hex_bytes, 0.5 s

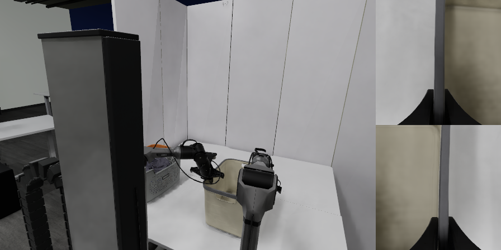R 316 569 840, 20 89 40, 87 3 -50, 5. L 109 576 957, 30 86 41, 87 -8 -48, 5. Camera 758, 0 29 96, 100 0 0

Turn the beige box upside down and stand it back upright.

7DF80A8047EC7E9801FFF7FC7ED8128027F2808FFF
